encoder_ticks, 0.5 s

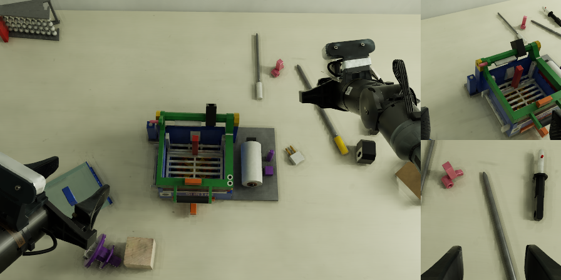R joints 7 98 -64 -2 23 0, 441 -257 148, 61 5 -79, 12 -99 4, 44. L joints -39 38 -32 9 29 -15, 202 169 270, 75 -45 -49, -48 -88 6, 84. Camera 3 2 849, 42 -3 -91, 0 -100 4
2133,3164,1322,2022,2305,2045,44,1607,2475,1679,2152,2383,1881,84

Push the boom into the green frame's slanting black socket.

2065,3287,1254,2075,2285,1993,32,1662,2313,1780,2078,2324,2022,100
